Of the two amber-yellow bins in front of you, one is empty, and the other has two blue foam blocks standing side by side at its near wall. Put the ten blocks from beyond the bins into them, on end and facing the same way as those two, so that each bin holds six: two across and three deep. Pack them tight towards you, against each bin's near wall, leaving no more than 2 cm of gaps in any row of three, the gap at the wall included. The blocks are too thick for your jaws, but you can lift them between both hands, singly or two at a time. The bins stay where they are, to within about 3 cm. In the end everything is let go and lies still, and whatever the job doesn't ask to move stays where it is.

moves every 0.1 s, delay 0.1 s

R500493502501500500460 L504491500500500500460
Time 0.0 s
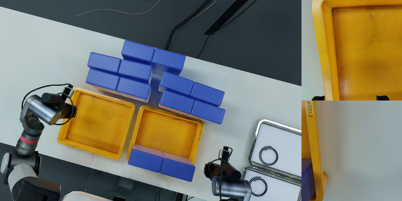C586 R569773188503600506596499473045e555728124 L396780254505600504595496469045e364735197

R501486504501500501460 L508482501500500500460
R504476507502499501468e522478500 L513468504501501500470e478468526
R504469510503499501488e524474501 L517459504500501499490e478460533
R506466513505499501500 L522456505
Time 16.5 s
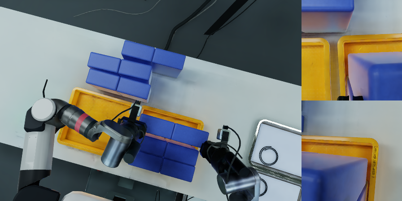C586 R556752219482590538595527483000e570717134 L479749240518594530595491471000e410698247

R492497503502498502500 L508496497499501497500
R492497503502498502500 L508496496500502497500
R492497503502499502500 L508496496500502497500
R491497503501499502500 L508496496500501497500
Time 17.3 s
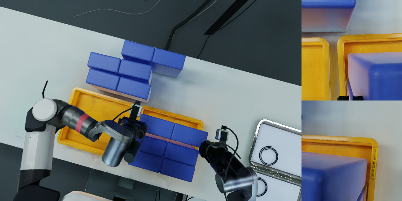C586 R556757219482590539595526484000e567719132 L479755240518594530595491471000e409701246

R489534497500499503500 L505532490e500508497
R489524497501499503500 L505522491
R489513496502499502500 L506512489500502497500
R489508493 L505507486499502498500
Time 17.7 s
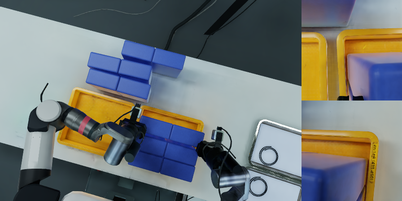C586 R555770217481590539595527483000e563723129 L479767238518594530595491471000e408705245

R493504496 L503503490499501497500
R496503499501499502500 L502502495499501497500
R503501499 L496501499
R509499498 L489499502
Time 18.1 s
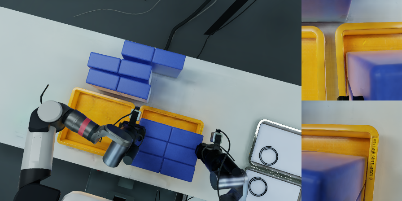C586 R555773215480590539595528484000e561724126 L478769236520594529595489470000e407707244

R508498498 L491499502
R504499500 L496500502
hold
hold
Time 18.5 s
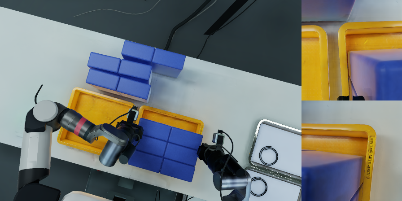C586 R557773214479590539595529484000e562723126 L476769236521593529595488470000e404706244

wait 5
R502491507 L502493507
R504483514 L504486514
R508471525 L508475526
R509463531 L510469533
R501464537499499500500 L501469538500499499500
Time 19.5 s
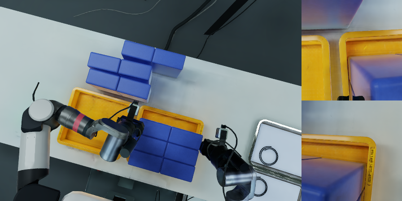C586 R558764222479590539594529484000e566721134 L477763243521594528594488469000e402701246

R491470537497499500500 L491474539498500499500
R471482537495499499500 L471485540496499498500
R457492537493500499500 L457493539495499497500
R447499538492499499500 L444501539493499498500
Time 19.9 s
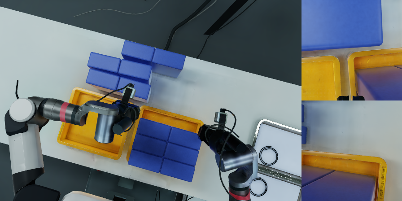C586 R551754236480592534594528482000e571717155 L470754258524594524594485468000e392694246

R443500539491499499500 L443501539492499498500e447496482
R441500539491499499500e480489571 L441502541492498498500e455497481
R441499540491499499500e474484569 L442503539492498497500
R443500539491499498500 L440502540492498497500
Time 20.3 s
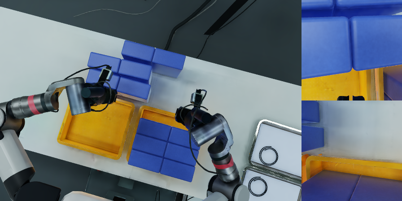C586 R528755252481596521594524478000e564715182 L447754274527595513592478469000e372691239

R441500539491499499500 L441501540492499498500
R446500535492499499500 L447501537493499498500
R452500531492500499500e455476544 L453501532493499498500
R465500522494500499500e468476530 L466501522495498498500e504508502
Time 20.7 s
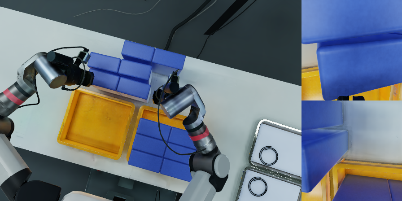C586 R506755266482598509595519475000e546710205 L424755289531595503591472470000e365689236

R477498515497500499500 L480501515496498498500e506508503
R489500506 L493502506
R495500502 L499500502
L503500499
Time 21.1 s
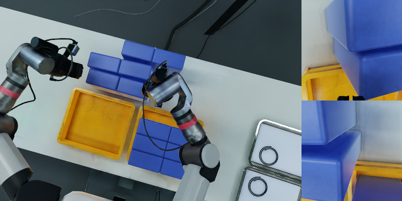C586 R497755271483598505595517474000e537704212 L416755294532595500591469473000e366691236

L502500499
L501501499
L501501499
hold
Le502515499
Le505529497
Le509535496
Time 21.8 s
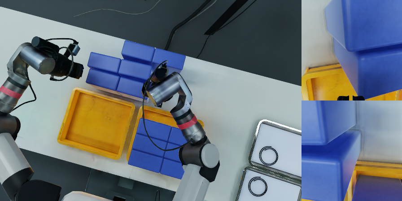C586 R497755271483598504595517474000e537704212 L416755294532595499591469472000e368694236

Le513536496
L497505496e517538496
L495510492497499502500e521540495
L493510493497498502500
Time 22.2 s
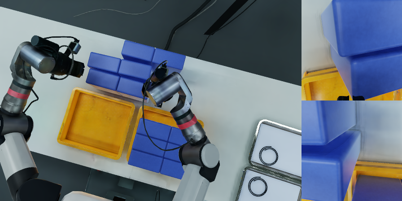C586 R497755271483598504595517474000e537704212 L418753295533594501590469471000e372704236

L493507495498498501500
L492505497
L496503498
L497500500
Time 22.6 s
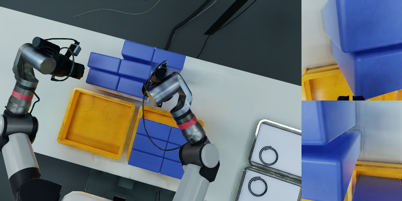C586 R497755271483598504595517474000e537704212 L417755294532595499591469472000e374708235

L497499501
L498500501
hold
hold
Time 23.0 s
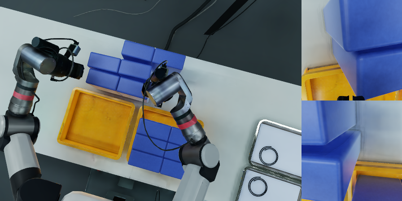C586 R497755271483598504595517474000e537704212 L416755294532595500591469472000e374710235

hold
hold
hold
R502509499 L499510500
R503517497 L499520500
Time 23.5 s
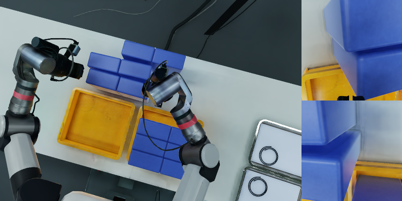C586 R497756272483598505595517474000e537704212 L416755294532595500591469472000e375710235

R502530496 L500532499
R501537498 L500538499e499507496
R499535498 L501535498e499505497
R497528499 L500527498
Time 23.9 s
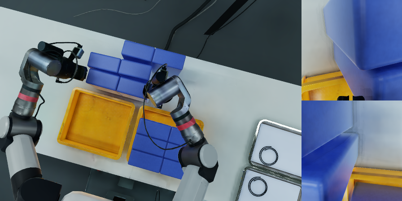C586 R498767271483598505595517475000e536709210 L417768294533595500591469472000e375714233

R490515501 L508514497
R486506502 L514506494
R488496503 L512497496
R490491501 L511492496
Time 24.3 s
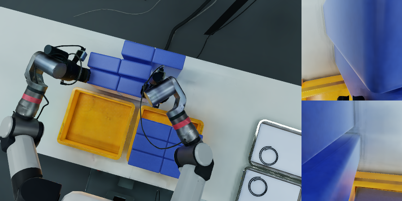C586 R495773271484599504595516474000e534711211 L418773293531595500592470473000e375715233

R491475500 L509477496
R490461501e507482506 L508463497
R489452500502499503500 L506452498501501497500
R488451497 L505450495501502497500e487474505
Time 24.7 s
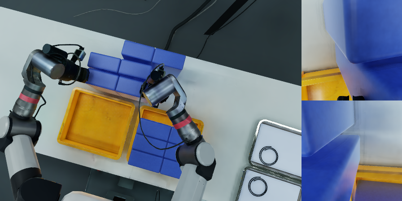C586 R495763271485599503595515473000e535707212 L418764291530596499592471474000e373712233

R479463487 L496461485501502497500e475476496
R471474478 L487475476
R460488464501498502500e507498498 L476490462
R454494457501498502500e505498498 L470496454
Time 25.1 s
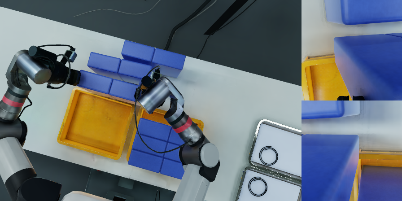C586 R489751263486599504595515472000e537703213 L412751284531595500592471473000e363704229

R451497454501497503500 L466500450e451479454
R451497453501498503500 L466500449e455474450
R454498455501498503500 L468500452
R457498460501497503500e489496506 L472501456
